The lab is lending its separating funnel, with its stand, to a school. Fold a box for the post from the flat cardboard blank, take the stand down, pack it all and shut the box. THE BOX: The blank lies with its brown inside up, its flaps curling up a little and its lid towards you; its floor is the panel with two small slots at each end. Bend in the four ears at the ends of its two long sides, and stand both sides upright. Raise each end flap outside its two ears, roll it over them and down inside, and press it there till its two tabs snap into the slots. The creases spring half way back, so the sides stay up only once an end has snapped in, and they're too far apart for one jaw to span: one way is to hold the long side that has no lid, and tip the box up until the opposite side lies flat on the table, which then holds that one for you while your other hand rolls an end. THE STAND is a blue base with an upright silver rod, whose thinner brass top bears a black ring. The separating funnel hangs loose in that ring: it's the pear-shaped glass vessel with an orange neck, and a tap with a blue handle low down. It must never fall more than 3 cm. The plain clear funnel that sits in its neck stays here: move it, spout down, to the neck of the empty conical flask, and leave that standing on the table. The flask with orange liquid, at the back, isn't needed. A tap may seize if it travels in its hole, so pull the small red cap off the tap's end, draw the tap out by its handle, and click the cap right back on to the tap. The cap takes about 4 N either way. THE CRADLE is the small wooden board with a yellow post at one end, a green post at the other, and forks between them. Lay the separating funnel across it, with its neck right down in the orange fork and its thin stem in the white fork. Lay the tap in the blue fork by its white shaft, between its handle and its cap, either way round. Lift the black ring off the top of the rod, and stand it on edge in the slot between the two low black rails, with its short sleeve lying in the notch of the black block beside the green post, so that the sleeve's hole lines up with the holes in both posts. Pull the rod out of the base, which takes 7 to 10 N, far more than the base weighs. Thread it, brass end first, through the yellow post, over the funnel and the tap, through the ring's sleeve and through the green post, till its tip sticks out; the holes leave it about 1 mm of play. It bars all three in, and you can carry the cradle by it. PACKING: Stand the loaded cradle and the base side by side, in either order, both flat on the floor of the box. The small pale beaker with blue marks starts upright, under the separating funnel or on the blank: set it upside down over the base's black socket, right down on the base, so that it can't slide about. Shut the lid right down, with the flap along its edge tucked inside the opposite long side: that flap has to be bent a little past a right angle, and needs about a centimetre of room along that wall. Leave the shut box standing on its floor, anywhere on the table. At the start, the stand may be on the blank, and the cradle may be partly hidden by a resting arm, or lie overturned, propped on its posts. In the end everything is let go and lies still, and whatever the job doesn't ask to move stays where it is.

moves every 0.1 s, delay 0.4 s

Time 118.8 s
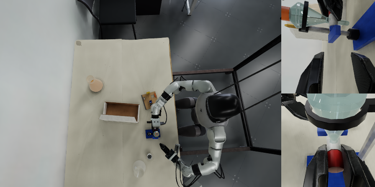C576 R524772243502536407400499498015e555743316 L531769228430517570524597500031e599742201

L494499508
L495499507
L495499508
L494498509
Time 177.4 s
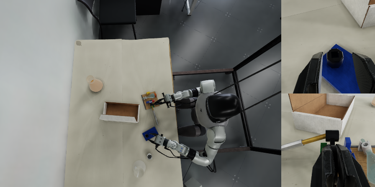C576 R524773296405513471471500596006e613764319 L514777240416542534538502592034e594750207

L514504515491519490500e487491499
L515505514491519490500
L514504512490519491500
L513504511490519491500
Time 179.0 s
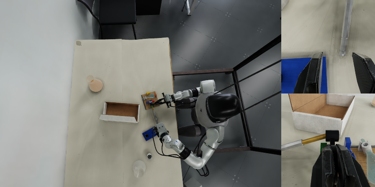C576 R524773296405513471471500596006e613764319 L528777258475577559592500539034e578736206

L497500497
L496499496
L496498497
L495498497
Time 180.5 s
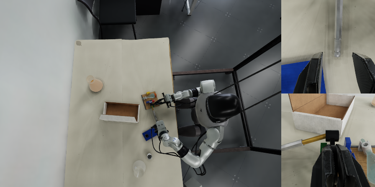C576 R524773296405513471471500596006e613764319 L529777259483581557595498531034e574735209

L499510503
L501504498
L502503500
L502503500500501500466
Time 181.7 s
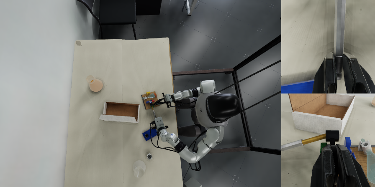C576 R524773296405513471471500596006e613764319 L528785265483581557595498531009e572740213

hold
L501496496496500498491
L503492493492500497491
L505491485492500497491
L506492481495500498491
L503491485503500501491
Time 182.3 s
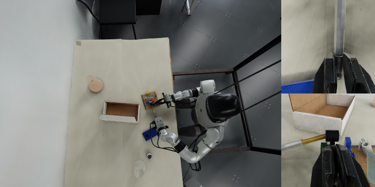C576 R524773296405513471471500596006e613764319 L528785265483581557595499531009e572740213

L500488494509501504491
L494484505517501507491
L489480512521501508491
L486478514523500509491
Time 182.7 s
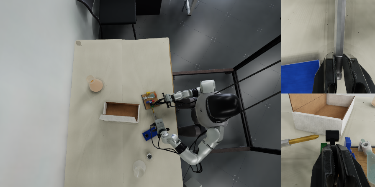C576 R524773296405512471471500596006e613764319 L530783259485586549595498532009e572737211

L485478512523499509491
L486478512524500509491
L486478512524500510491
L486477512524500510491
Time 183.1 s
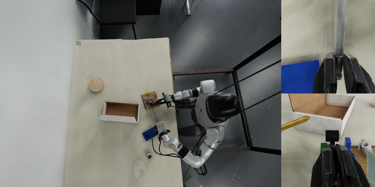C576 R524773296405512471471500596006e613764319 L529780260481575563595497531009e577738208

L486477512523499509491
L486477511523499509491
L487478509523499509491
L487478508524499509491
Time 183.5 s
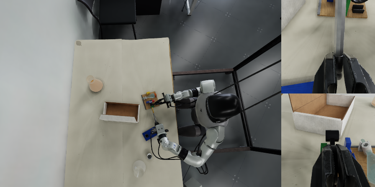C576 R524773296405512471471500596006e613764319 L526776263476557578595497531010e580742208

L488479508523499509491
L488479508523499509491
L489480507523499509491
L489480507523499508491
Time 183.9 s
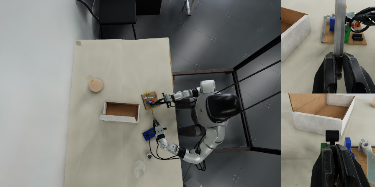C576 R524773296405512471471500596006e613764319 L522769268471529591595497531010e580748212

L489481506523498508491
L489480506522498508491
L489480506522499509491
L492486503514499506491
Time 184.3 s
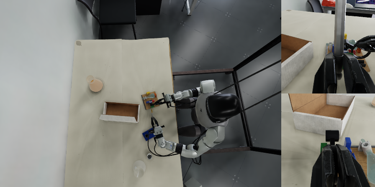C576 R524773296405512471471500596006e613764319 L519764271470501595595497530010e578753219

L496494501506499503491
L499497499
L500497502
L501497502
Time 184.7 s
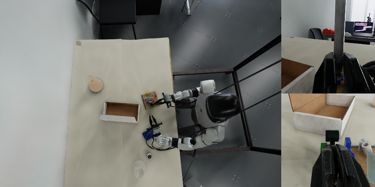C576 R524773296405512471471500596006e613764319 L516759274470476592595497531010e575756228

L501497503
L501497503
L500498503
L500498502
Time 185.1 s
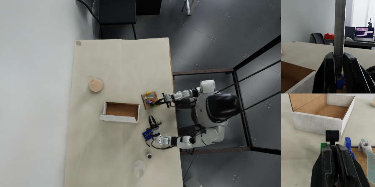C576 R524773296405512471471500596006e613764319 L515758274468471590595497532010e573756231

hold
hold
hold
R502503502501499501495
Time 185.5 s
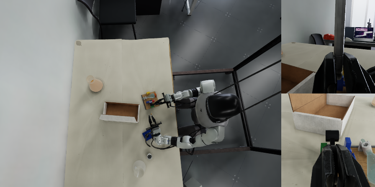C576 R524773296405512471471500596006e613764319 L515757274469471591595498531010e573756231

R505507504502498501495
R505506504
R503507504
R501507502
R501510502
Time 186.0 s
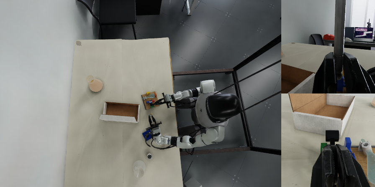C576 R524773296405512471471499596006e613764319 L515757274470471591595498531010e573756231

R500510502
R500510502
R501512502
R502515502
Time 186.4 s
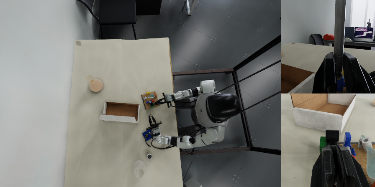C576 R525775297405511470470498595006e614764319 L515757274470471591595498531010e573756231

R502515502500500497495
R502514502500500496495
R502513502501500495495
R502513502501501494495
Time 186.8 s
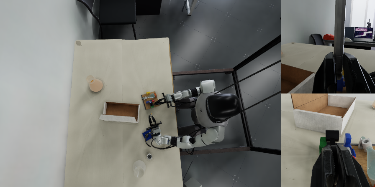C576 R525775297405508470469498595006e613764319 L515757274470471591595498531010e573756231

R502513502501501495495
R503513502501501495495
R503513502501500495495
R503513502501500495495
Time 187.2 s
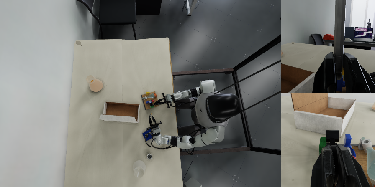C576 R525775297405506469469498595006e613764319 L515757274470471591595498531010e573756231

R503513502501500494495
R502508502501501494495
R501503503501500495495
R501498503501500496495
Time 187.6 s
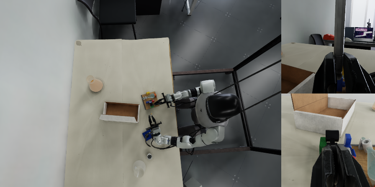C576 R525775297405506469469498595006e613764319 L515757274470471591595498531010e573756231

R501494503
R501495503
R501496503
R500500501
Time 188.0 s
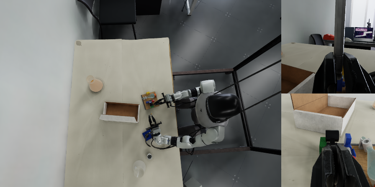C576 R524775297405508469469498595006e613764319 L515757274470471591595498531010e573756231

R500502501
R500505501
R500504501
R499502501
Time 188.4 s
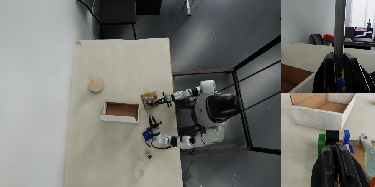C576 R525776298406513470469499595006e613764320 L515757274470471591595498531010e573756231

R499501500
R499503500
R499502500
hold
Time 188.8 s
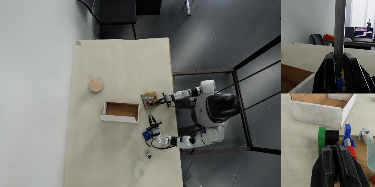C576 R525778298406513469469499595006e613764320 L515757274470471591595498531010e573756231

hold
hold
hold
R500501501500501500514
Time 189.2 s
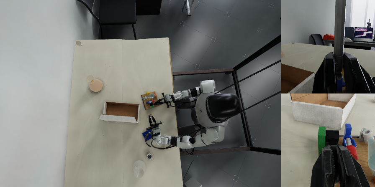C576 R525779297405511469469498595006e613764320 L515757274470471591595498531010e573756231

R500501501500501500510
R500500501500500500507
R500497501
R500496500
R500496500
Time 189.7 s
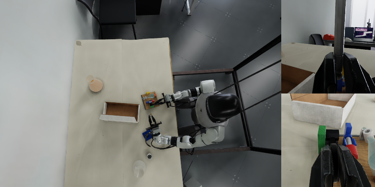C576 R525780297405512469469499595007e613764320 L515757274470471591595498531010e573756231

R500498500
hold
R500487500
R500475499
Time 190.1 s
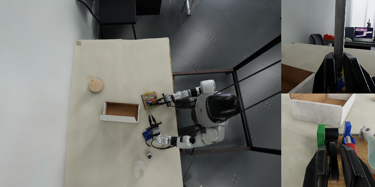C576 R525780298405512470469499595015e613764319 L515757274470471591595498531010e573756231

R499467494501496499512
R498468489501491497512
R496470482502486495508
R495472479502483494500
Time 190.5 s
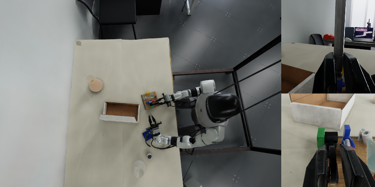C576 R525779298405511470470499595015e613764319 L515757274470471591595498531010e573756231

R496474478502481493500
R497476478502481493500
R497477478502481492500
R497477479503481492500
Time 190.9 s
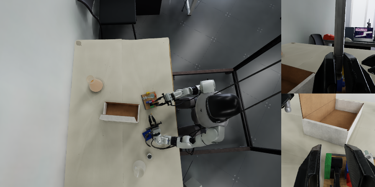C576 R523765294409514460459497591027e609764322 L515757274470471591595498531010e573756231

R497478480503481492500
R497479480503482492500
R498489488502489493500
R498499497501495494500
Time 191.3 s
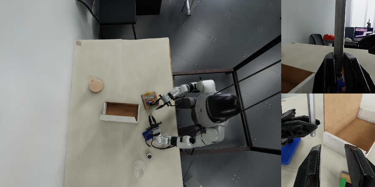C576 R521755285422520440439497579027e594764326 L515757274470471591595498531010e573756231

R499503502500499497500
R498499502
R498498501
R498498502
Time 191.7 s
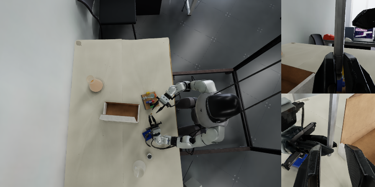C576 R521748279436526428425499566027e578761326 L515757274470471591595498531010e573756231

R498499501
R498499501
hold
hold
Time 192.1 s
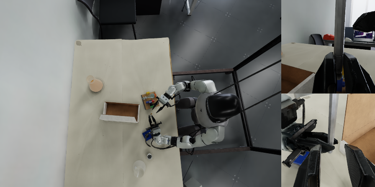C576 R521749279437528427425501566027e578761327 L515757274470471591595498531010e573756231

hold
hold
hold
R495502493
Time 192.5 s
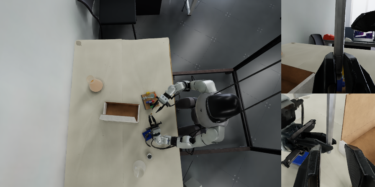C576 R520749279437528427425501566027e578760327 L515757274470471591595498531010e573756231

R491504488500500499500
R489506485
R492506491
R493505493
R494504493
R493503492500501500500
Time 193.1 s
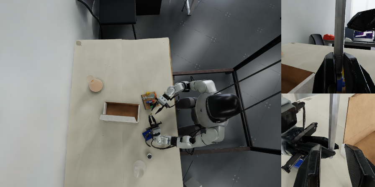C576 R519748277438527426424501565027e577760326 L515757274470471591595498531010e573756231

R494503493
R494503493
R494503493
R495503493
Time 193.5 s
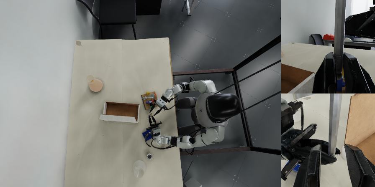C576 R516750274438528427424502565027e575760324 L515757274470471591595498531010e573756231

R497502496
R499501498
hold
hold
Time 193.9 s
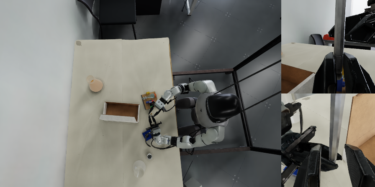C576 R514751271438528427424502565027e574760322 L515757274470471591595498531010e573756231

R499499499500500500472
R499499499500500500472
R500500500500500500485
R500500500500500500491
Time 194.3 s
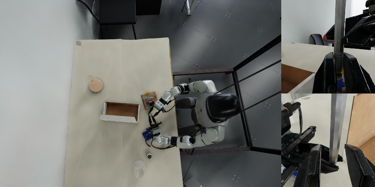C576 R514752271438528427424503565027e574760321 L515757274470471591595498531010e573756231

R500500500500500500491
R500500500500500500491
hold
hold
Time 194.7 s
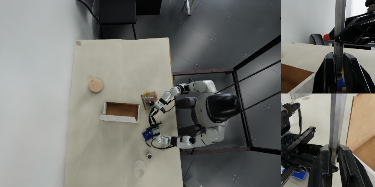C576 R514752271438528427425502566009e574760321 L515757274469471591595498531010e573756231

hold
hold
L500500500500500500529
L500500500500500500529
L500500500500500500522
L500500500500500500505
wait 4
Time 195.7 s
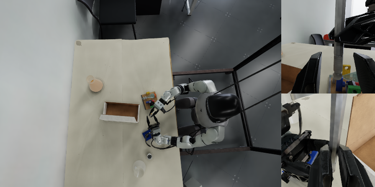C576 R514752271437528427425502566009e574760322 L515757274469471591595498531037e573756231

hold
R496500513
R492500527502500500491
R490501537508500502491
R493502537514499503491
R494503537518498505491
R494503537520499505491
R493502538522499506491
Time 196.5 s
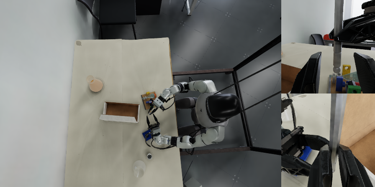C576 R512752277437530428425499566009e574758325 L515757274469471591595498531037e573756231

R494504538522499505491
R493503539522499506491 L505510509493500498500
R493503539522499506491 L510519518485501496500
R492502540523499507491 L515527526479503494500
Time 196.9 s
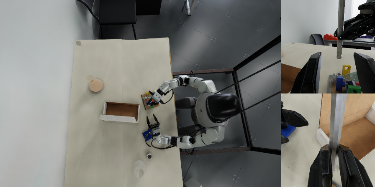C576 R510753288437540433424484562009e573753335 L515757274469471591595498531037e573756231

R492502540523499507491 L516527529478504494500
R492502541523500507491 L516528528477503493500
R492501541523500507491 L516529527477502493500
R492501541522500507491 L511520518485501495500
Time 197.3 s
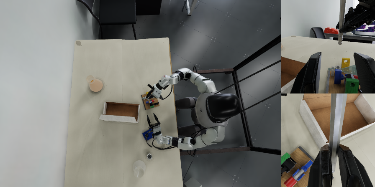C576 R508755302436555446424461551009e574745345 L516761277468481593595498532037e575757228

R492501540521500507491 L506510509493501498500
R492503538520500506491 L500503501
R492503537520500506491
R492507539521500507491
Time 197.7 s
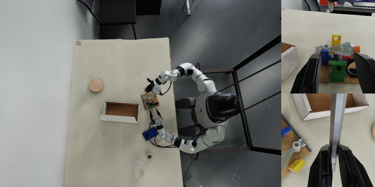C576 R507756313433562459426445538009e577739350 L521769285471505595596498530038e577756224

R492510542522500507491
R492514539521500507491
R493516535519500507491
R494519532517500506491
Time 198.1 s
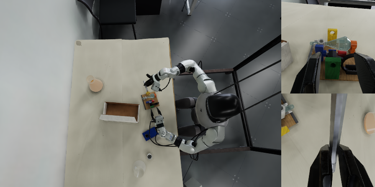C576 R505759326430567474429433520009e580734353 L523771287472511595596498528038e577756224

R494519532516500506491
R495511523511501504491
R496511520509501503491
R496511518508501503491
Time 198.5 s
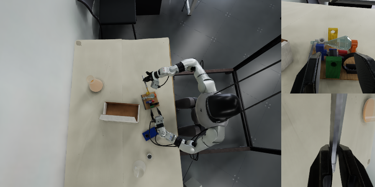C576 R504765336427567487432426504009e582733354 L522772287472512595596498529038e577756224

R496512519508501503491
R496509517507501504491
R496506515506501503491
R496504514505501503491
